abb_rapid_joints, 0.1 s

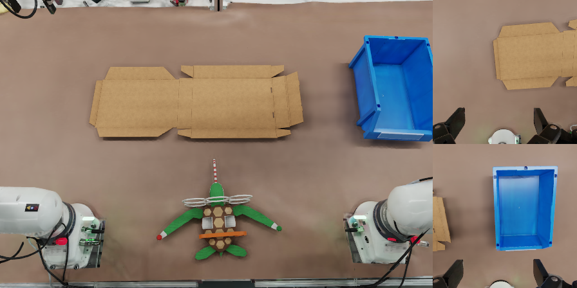R joints -2 0 -2 -86 -2 79 0, 520 -570 486, -12 -4 -99, -6 -100 5, 86. L joints -2 -10 -5 -98 1 87 -2, 477 477 485, -9 -1 -100, -5 -100 1, 85. Camera -96 21 1036, 36 0 -93, -1 -100 0
T_ROB_R: MoveAbsJ [-2.3,-0.2,-2.0,-85.5,-2.2,79.2,0.4], vmax, fine, tool0;
T_ROB_R: g_MoveTo 86.0;
T_ROB_L: MoveAbsJ [-2.4,-10.5,-4.5,-97.8,1.2,86.6,-2.5], vmax, fine, tool0;
T_ROB_L: g_MoveTo 85.3;

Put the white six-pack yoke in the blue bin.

T_ROB_L: MoveAbsJ [-3.8,-15.5,-6.4,-105.7,0.0,90.9,-6.6], vmax, fine, tool0;
T_ROB_L: g_MoveTo 86.0;
